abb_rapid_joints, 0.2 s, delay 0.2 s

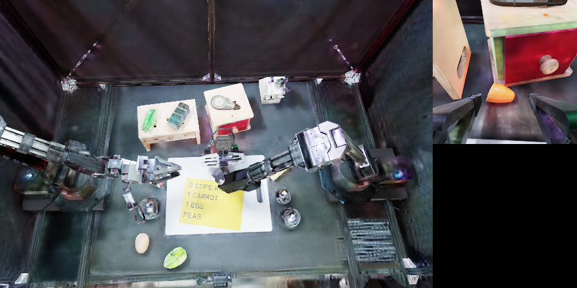R joints 6 37 8 -65 71 133, 134 -18 33, 86 4 -50, 4 -100 -1, 62. L joints -7 -21 72 -7 -41 94, -22 116 195, -5 -98 -18, -1 -18 98, 39. Camera -274 16 972, 40 -2 -92, -3 -100 1
T_ROB_R: MoveAbsJ [6.4,37.3,7.6,-65.4,71.3,133.2], vmax, fine, tool0;
T_ROB_R: g_MoveTo 61.6;
T_ROB_L: MoveAbsJ [-6.9,-20.6,71.7,-6.6,-41.5,94.5], vmax, fine, tool0;
T_ROB_L: g_MoveTo 39.2;

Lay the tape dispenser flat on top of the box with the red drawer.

T_ROB_R: MoveAbsJ [4.7,39.1,6.6,-66.4,70.1,133.1], vmax, fine, tool0;
T_ROB_R: g_MoveTo 62.7;
T_ROB_L: g_MoveTo 39.8;
